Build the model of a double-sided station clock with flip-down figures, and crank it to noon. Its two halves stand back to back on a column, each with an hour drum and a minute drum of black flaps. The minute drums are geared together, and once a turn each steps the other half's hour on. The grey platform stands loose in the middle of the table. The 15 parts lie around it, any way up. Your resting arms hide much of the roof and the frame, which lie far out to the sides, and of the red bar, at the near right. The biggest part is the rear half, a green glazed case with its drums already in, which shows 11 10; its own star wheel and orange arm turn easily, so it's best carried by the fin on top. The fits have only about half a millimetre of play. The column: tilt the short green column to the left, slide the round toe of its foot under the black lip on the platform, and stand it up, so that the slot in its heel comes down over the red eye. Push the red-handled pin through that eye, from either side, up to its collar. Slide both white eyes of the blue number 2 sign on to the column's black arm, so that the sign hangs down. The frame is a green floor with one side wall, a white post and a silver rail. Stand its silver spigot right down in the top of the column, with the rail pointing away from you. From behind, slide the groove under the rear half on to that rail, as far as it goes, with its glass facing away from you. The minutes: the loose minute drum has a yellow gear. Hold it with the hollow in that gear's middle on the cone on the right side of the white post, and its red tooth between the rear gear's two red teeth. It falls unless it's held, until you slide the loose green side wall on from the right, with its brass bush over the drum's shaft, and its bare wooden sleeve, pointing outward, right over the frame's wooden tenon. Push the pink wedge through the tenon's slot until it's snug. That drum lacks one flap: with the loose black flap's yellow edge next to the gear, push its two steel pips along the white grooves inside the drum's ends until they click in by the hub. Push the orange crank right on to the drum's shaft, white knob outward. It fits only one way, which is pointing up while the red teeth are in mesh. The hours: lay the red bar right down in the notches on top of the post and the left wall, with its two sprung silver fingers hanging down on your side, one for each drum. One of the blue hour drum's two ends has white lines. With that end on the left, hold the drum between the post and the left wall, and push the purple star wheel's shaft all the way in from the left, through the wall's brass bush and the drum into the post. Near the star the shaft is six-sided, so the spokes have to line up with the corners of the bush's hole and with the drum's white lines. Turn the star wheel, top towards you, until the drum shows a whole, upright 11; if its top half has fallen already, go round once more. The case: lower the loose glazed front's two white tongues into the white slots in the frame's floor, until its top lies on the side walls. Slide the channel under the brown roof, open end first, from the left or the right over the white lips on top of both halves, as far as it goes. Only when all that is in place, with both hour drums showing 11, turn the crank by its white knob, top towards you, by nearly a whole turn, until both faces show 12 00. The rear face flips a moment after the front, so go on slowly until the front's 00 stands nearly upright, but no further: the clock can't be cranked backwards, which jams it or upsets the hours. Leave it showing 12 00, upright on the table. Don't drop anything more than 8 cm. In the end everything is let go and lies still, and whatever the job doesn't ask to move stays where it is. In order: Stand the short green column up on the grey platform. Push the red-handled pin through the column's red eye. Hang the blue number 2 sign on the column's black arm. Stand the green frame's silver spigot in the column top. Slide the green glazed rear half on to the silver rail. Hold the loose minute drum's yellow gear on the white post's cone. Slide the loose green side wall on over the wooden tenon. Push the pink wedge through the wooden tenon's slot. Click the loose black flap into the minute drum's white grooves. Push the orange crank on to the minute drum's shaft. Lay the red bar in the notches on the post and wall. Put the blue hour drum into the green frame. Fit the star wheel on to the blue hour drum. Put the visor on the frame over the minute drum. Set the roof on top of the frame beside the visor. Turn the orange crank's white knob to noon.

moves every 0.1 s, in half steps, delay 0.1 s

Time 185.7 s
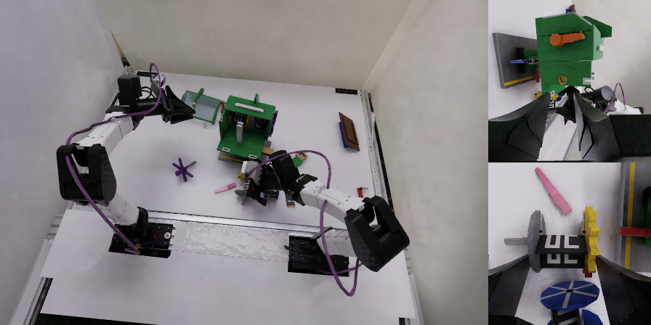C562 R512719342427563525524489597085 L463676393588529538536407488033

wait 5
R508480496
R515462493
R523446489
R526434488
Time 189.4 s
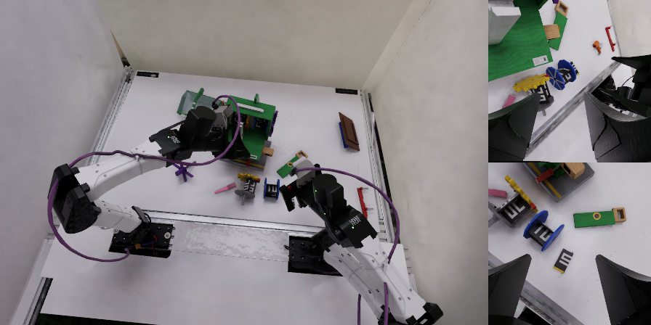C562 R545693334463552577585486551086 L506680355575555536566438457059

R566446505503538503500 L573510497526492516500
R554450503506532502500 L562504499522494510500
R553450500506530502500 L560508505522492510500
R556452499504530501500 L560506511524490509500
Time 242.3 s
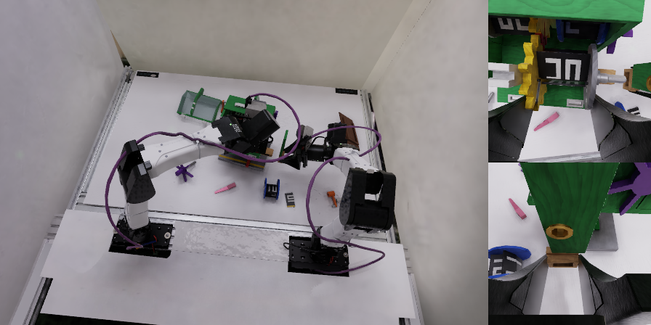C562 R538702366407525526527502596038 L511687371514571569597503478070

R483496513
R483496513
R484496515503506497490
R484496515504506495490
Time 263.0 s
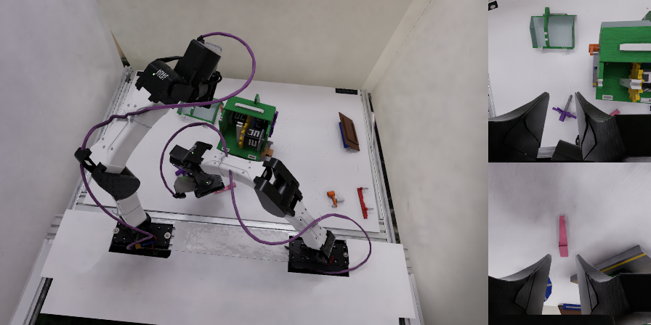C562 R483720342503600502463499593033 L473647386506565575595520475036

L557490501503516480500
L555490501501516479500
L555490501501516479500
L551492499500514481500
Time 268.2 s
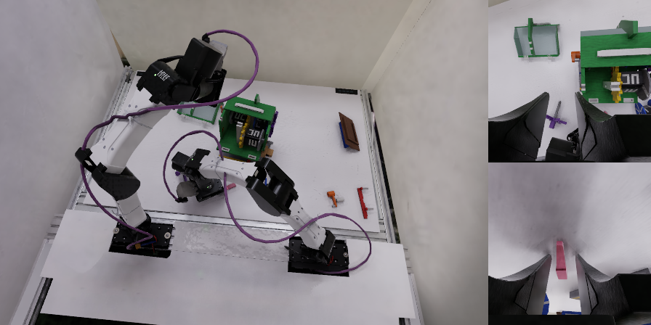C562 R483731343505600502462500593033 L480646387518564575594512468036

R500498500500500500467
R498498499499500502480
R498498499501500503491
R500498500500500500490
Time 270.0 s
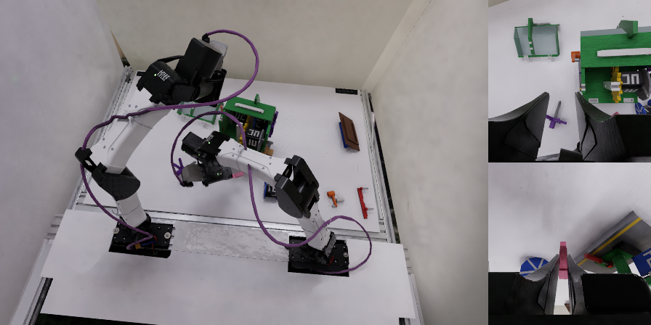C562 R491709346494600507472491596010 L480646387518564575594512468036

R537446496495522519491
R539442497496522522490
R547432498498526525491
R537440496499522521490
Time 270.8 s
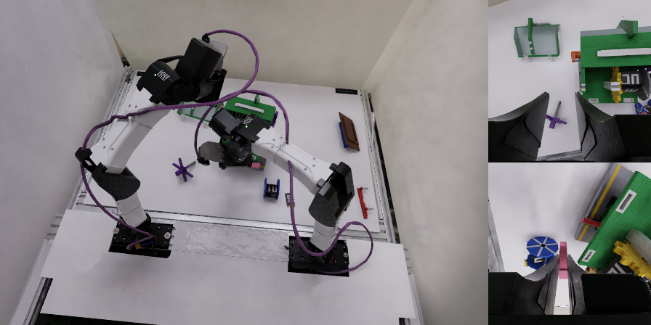C562 R504690350478597514494485599010 L480646387518564575594512468036

R543448499493520514490
R547450500490516511491
R556444505488518510490
R545448506491516512491
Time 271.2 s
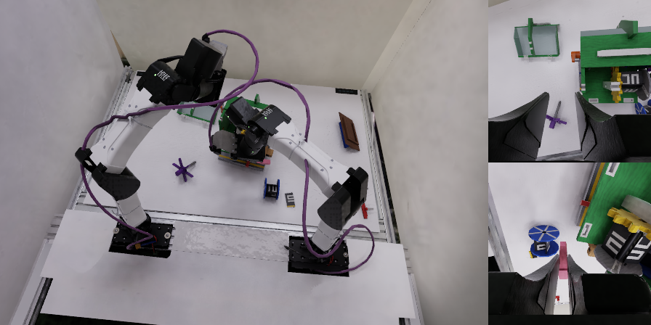C562 R512683351476596514505487599010 L480646387518564575594512468036

R552454504488516509491
R557460501483516505490
R564460506482516504490
R556474510481528506491
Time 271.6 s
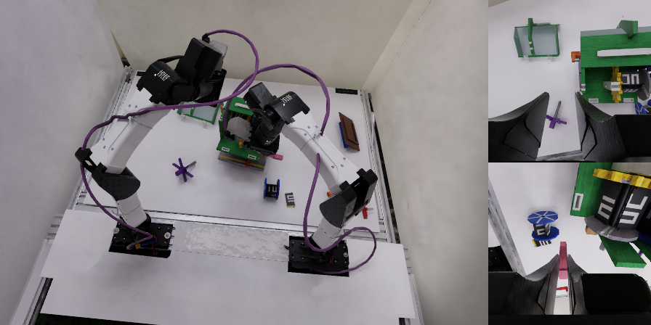C562 R522676354475596513517491598010 L480646387518564575594512468036

R537498505478536507490
R517512500479542512490
R508512503481550517490
R504510506484556520490
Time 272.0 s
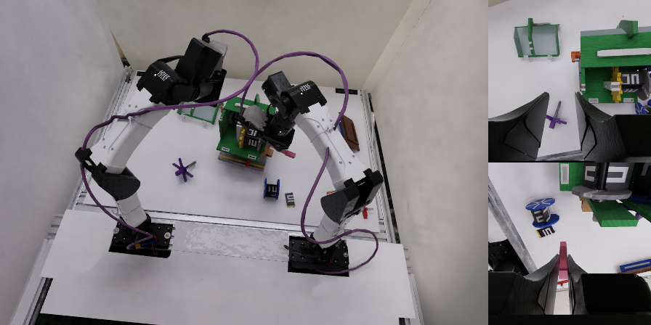C562 R531673355476596512533497594010 L480646387518564575594512468036

R505512508484558520491
R501510509489554519490 L520512480509504499500
R496504511493550519491 L540524461519508500500
R494500511495546519491 L551532446525512501500
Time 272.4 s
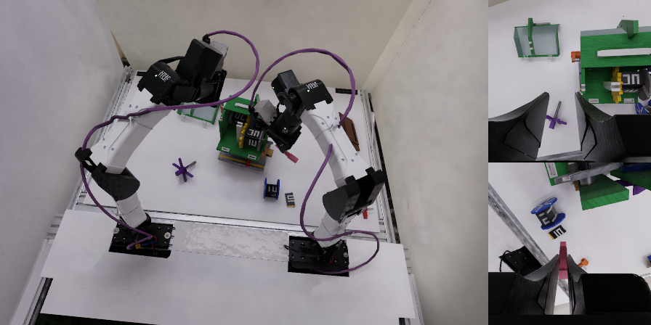C562 R534675356476596511556505582010 L481649385517564575593514467036

R494496511497544520490 L559512447536512494500
R496496511498544518490 L555494458543508488500
R495496513500542519490 L550494467545506488500
R495498513500542519491 L555500467544506490500
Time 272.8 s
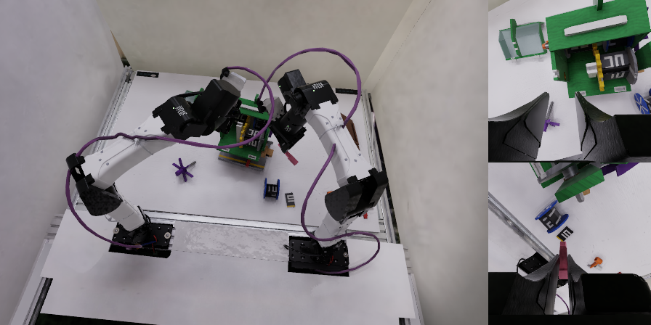C562 R536675356474596513572509569010 L491657373524557579589520458036

R497498514498542518491 L555504465541506492500
R496498516498542518490 L553506464541506492500
R496496516500542519490 L551504463541506492500
R496498516500542519490 L550502461541506492500
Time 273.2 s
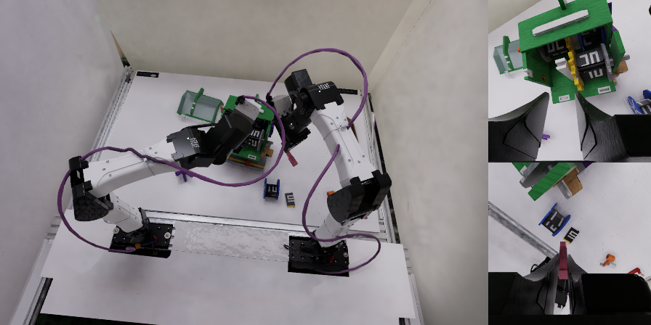C562 R538676357474595516583514554010 L501663364531544584585528454036

R497496514500542519490 L548498460540506489500
R496496516500542519490 L549500458540506489500
R496496518500542519490 L549504458538506490500
R496498518500542519490 L549506458538506490500
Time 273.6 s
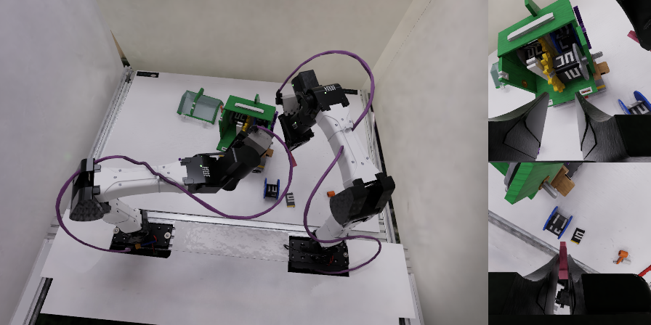C562 R540676358474595519591518537010 L510668356539530587581535452036

R494498517501542520490 L555514460535504491500
R492498516501542520490 L557528461534504495500
R492496516503540520490 L556534463531504496500
R489494517504530518490 L535520479523502495500
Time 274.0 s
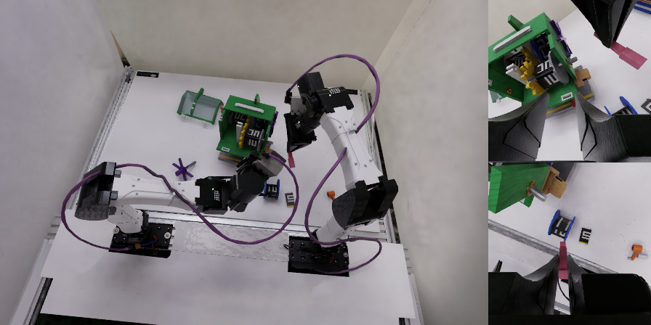C562 R541677358474594522596522519010 L519672347545515588578541453036

R489496517504526518490 L528512487517500493500
R488496517505524517490 L524508492513498492500
R488498515505524517490 L527516489512498496500
R488496515505522515490 L526528486511500500500
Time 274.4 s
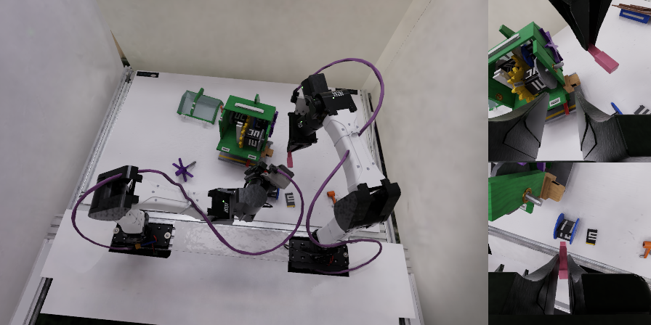C562 R541677359473593524596526507010 L525675344546507588578543455036

R490494516505520515490 L521524488508500501500
R489492517506516513490 L515514493507500498500
R489494517506514513490 L512510496505500498500
R488496515506512513490 L512510496
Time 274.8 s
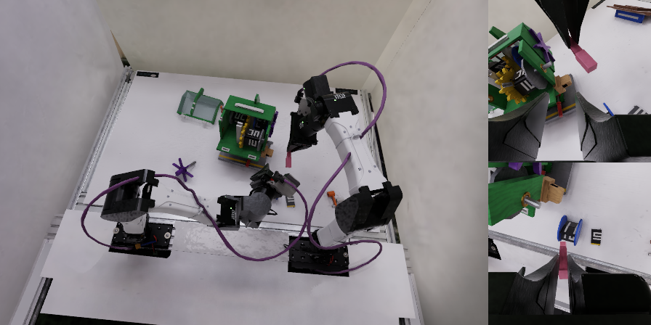C562 R541677359473593526596529499010 L529678342547504588578545456036

R491498514505524517490 L508508496
R491500514505538521490 L504504499
R492500516506550525490
R489498519505556527490
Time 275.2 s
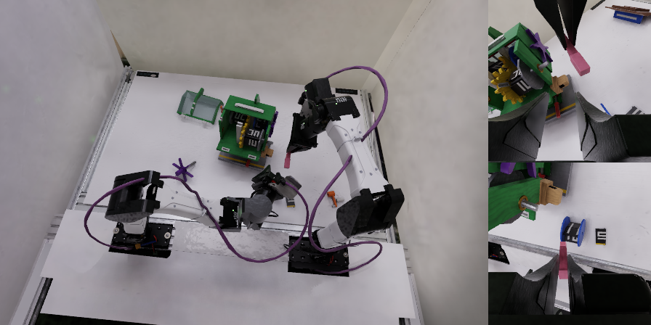C562 R541678358472592528594532488010 L530680342547504588578546456036

R489496524506558530490
R490496528506558530490
R490496528506544524490
R490492528508528518490
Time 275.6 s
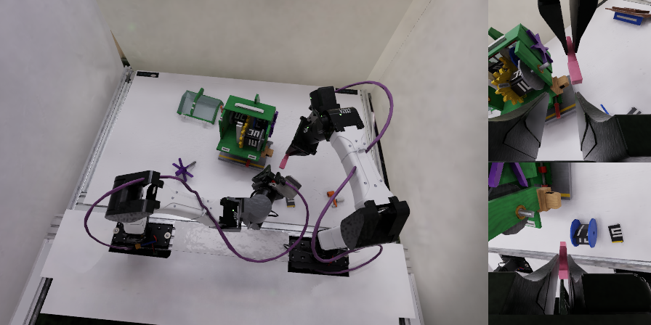C562 R542680357472590534585540465010 L530679342547503588578545456036

R490490528509516512490
R492494523508510507490
R493494519506506506490
R495496519507506505490
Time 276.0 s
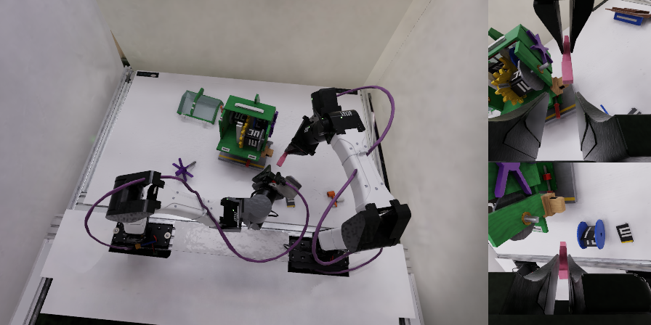C562 R541679359472588537580543459010 L530679342547503588578545457036

R496496516507504505490
R496498511
R498498506
R499496502
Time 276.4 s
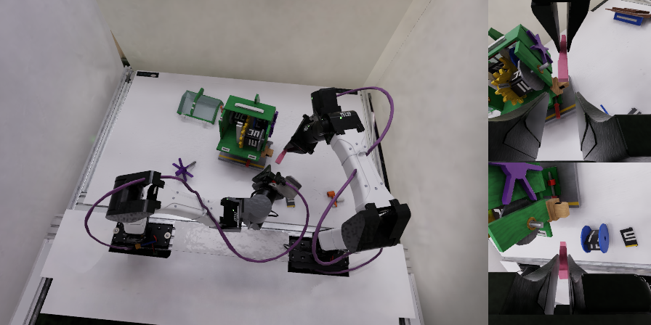C562 R540679361471587540579545458010 L530679342547503588578545457036

hold
hold
hold
hold
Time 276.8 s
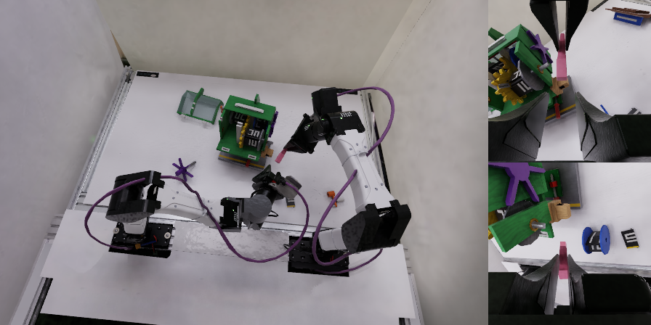C562 R540678361471586541578546458010 L530679342547503588578545457036

hold
L503502510
L508502520499498502500
L511502527
L516500533
L520496533
L523494530
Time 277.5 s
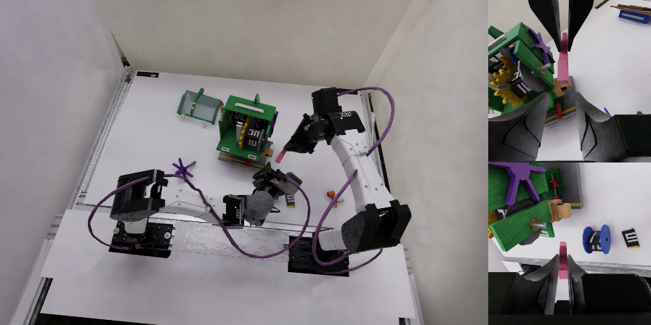C562 R540678361471586541578547458010 L530680345545503589579546459036

L525494526
L523496523
L520496520499506502500
L520496520499506502500
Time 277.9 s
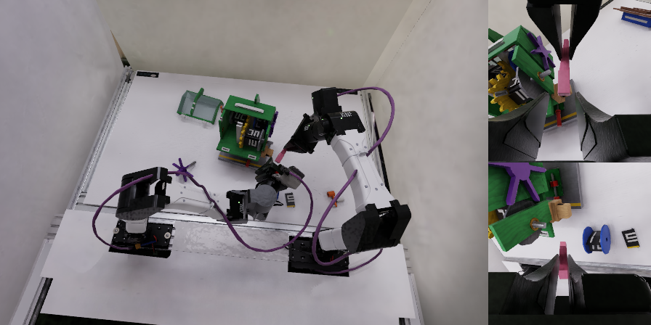C562 R540678361471586541578547458010 L532680349544503590580545460036

L520496520499506502500
L520496520
L518498515
L514498509499506504500
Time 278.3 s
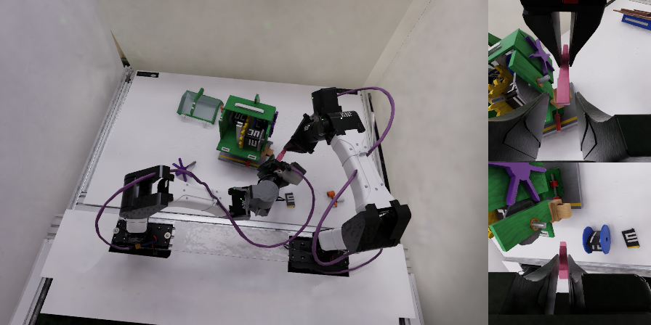C562 R540678361471586541578547458010 L534680352544503590580545459036

L511496504
L509494503
L509494503
L509492503
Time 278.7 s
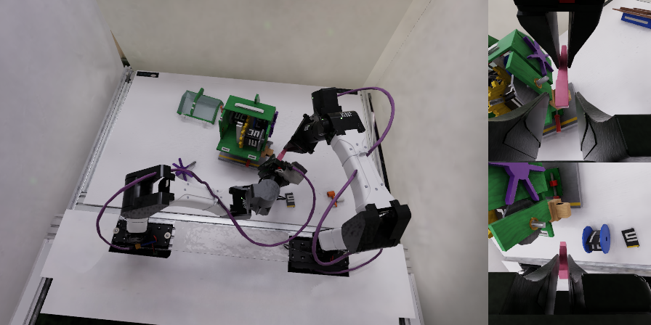C562 R540678361471586541578546458010 L534681352545504589579546459036

L508494503
L506496502
hold
hold
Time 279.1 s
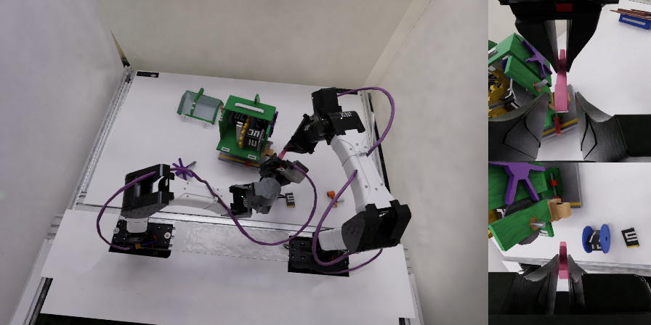C562 R540678361471586541578546458010 L536680353546504589578546457036

hold
hold
hold
L497498501501498498464
L497498501501498498464
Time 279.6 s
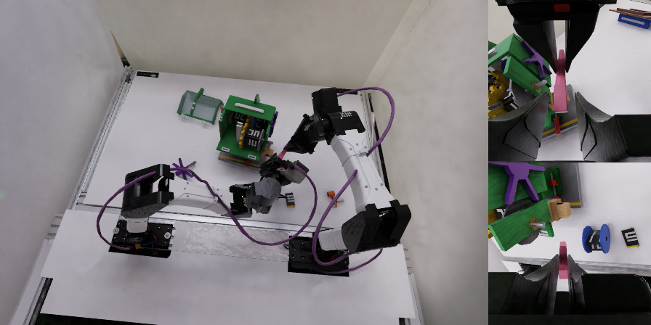C562 R540678361471586541578546458010 L536680353547504588577546457030

L497498501501498498477
L500498500501500498486
L500498500501500498486
L500498500501500498486
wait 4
R503500499500500500517
R508498496500502500517
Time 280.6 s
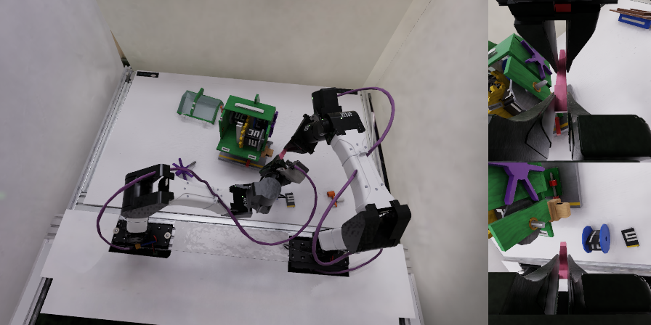C562 R540678361471587541578546458010 L536680353546504588577546457015

R506498496500502500516
R505498498
R509480486 L498506499
R514464478 L498508499
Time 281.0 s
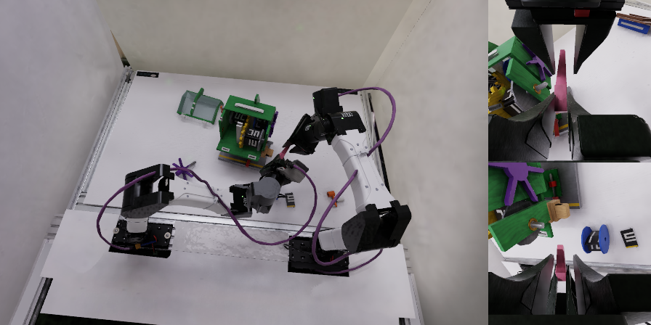C562 R541678361471587541578546458026 L536679353547503588579544457015

R519446471 L498508499
R520430469 L498508499
R511446474 L498506499
R506470479 L498506499
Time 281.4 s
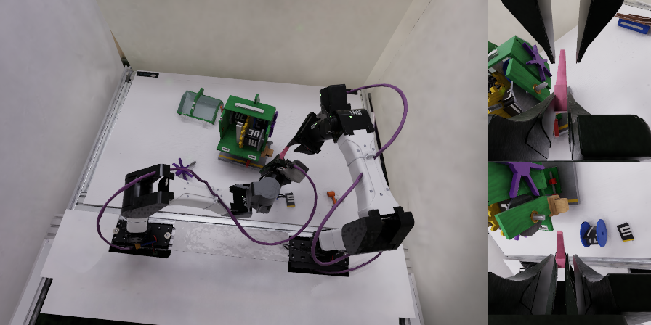C562 R544672359472586542578546458026 L536679353547503588579544457015

R503498497497486509500 L483528494489492494490
R505510517495472519500 L471550487479484486490
R505518534497460526500 L456570480470476477490
R498526542495452530500 L450574473464470470490
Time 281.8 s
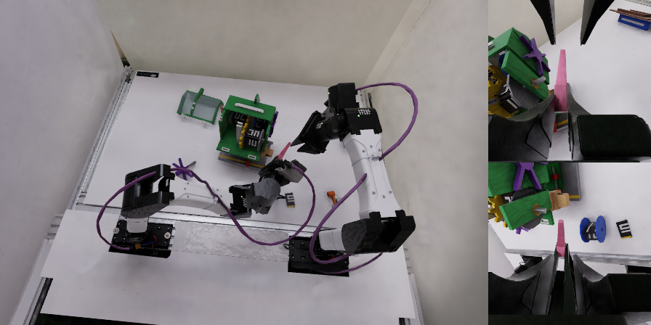C562 R546671358466585540578549461026 L534683353544506590581541457015

R490522541497446533500 L448572468463468466490
R487512536500446534500 L447564470464466464490
R487502523503458527500 L454546479473472469490
R488500515503464527500 L456536482478474473490
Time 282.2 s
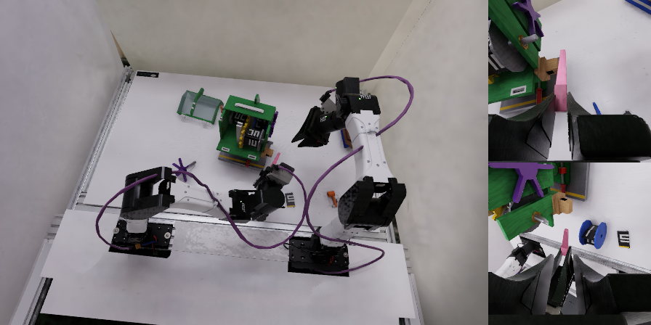C562 R547676365448581527577558476026 L529695349535517592589524462015

R488498509502468524500 L459526483482476474490
R491498514500472523500 L459522483483478477490
R493504512497476520500 L463516485486480480490
R492502505496482518500 L468504488491484484490
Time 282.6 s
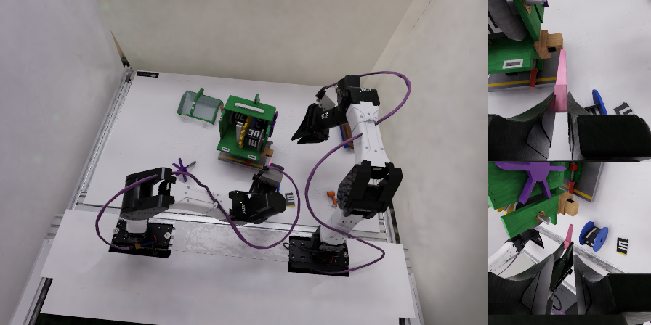C562 R547677368438575520575565488026 L525702347528524593594511468014

R492496499497488514500 L476496496495486485490
R491490497498492510500 L482490502497488486490
R492490497497496509500 L486488510498488487490
R492492499497498508500 L486488514498488489490
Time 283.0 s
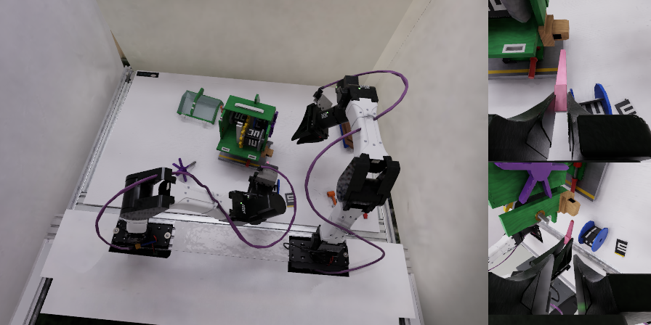C562 R547678369434573517573568492026 L523705346525528593596505472014

R494494500495500507500 L487490519497488490490
R494496500495500507500 L489488517499490491490
R496498501496500505500 L493486512500492494490
L498486506500496494490
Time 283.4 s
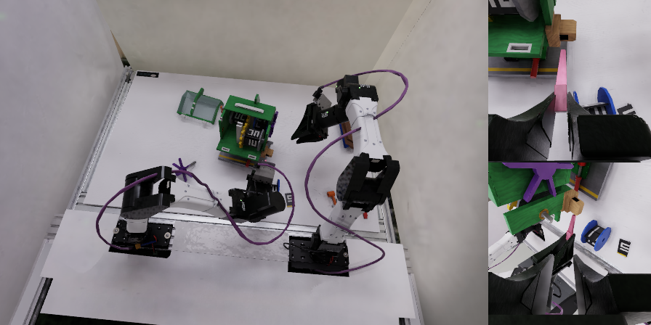C562 R546677369432572515571570492026 L522706348523529593597503475014

L499486504500496494490
L499486504500496494490
L497486503501496496490
L497486503
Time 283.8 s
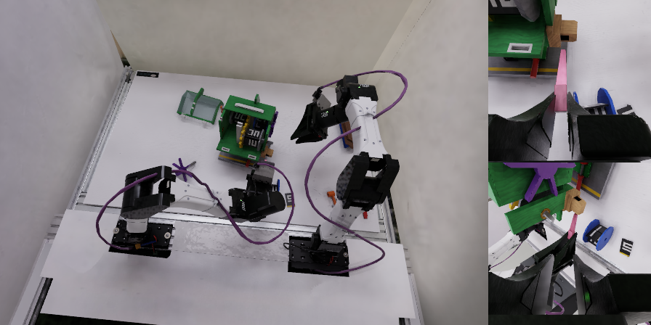C562 R546677368431571515571570492026 L522706349523529593597502476014

L499484502
L499484502
L501484503
L499488504
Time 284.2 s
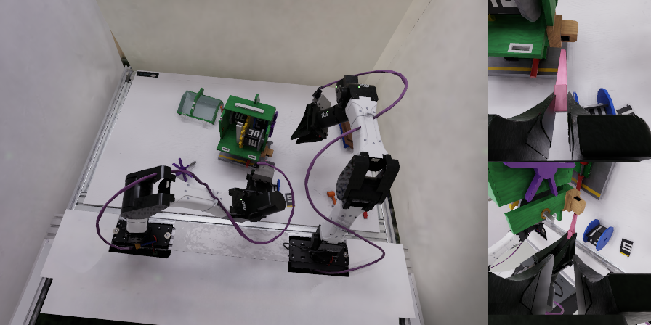C562 R546677368431571515571570492026 L522706349522529593597501476014

L497488503
L497490503
L497490501
L497494501
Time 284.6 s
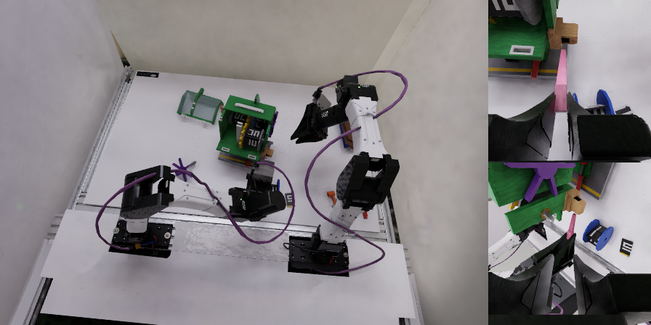C562 R546677368431571515571570492026 L522705349522529593597501477014

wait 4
L503502503
L505502504499500497490
L506502506
L510502508
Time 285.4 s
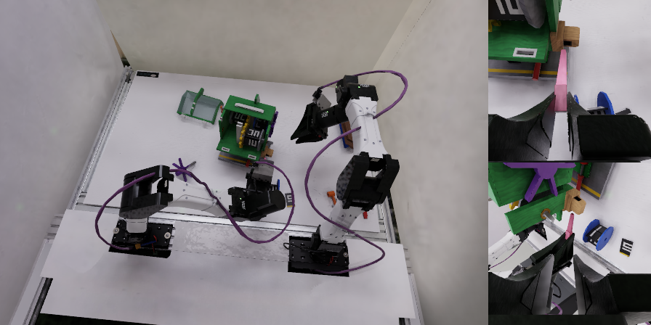C562 R546677368431571515571570492026 L521704349521528594598500478014

L512500509
L514502507499500497490
L516504508
L516508508
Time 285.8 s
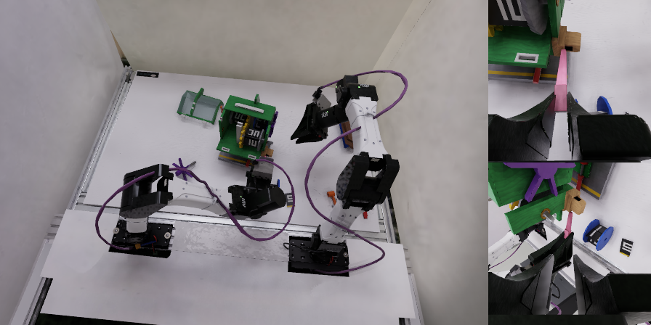C562 R546677368431571515571570492026 L522702351520527594598499479014

L513514505
L510520502
L510520502
L510520502
L510520502
L510520502
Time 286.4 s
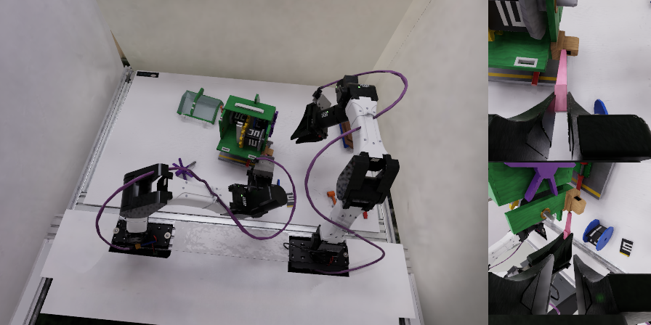C562 R546677368431571515571570492026 L522701351520527594598498479014

L508518501
L504514499
L503508499
L501502496
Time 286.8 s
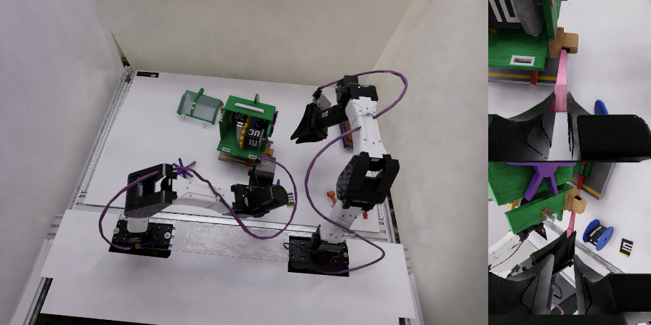C562 R546677368431571515571570492026 L523703352520527594598499479014

L501502496
L501502496
hold
hold
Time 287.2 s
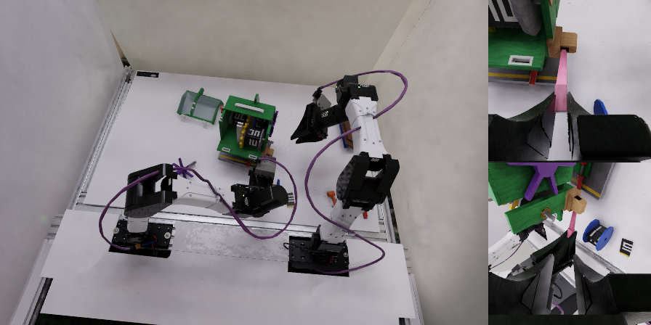C562 R546677368431571515571570492026 L524704352521528594598499479014

hold
L500500500
L501500504
L502500507
L503500510501500498490
L503500514
L503502514
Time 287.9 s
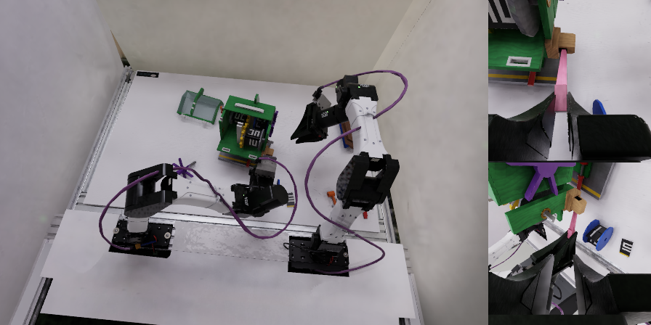C562 R546677369431571515571570492026 L524703352522528594598498478014

L502504511
L500504511
L500504511
L501504509
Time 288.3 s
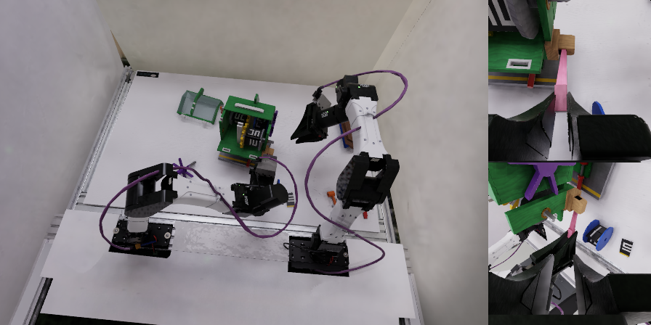C562 R546677369431571515571570492026 L525703353522528594597498478014

L501504509
L499504508
L499504508
L498504506
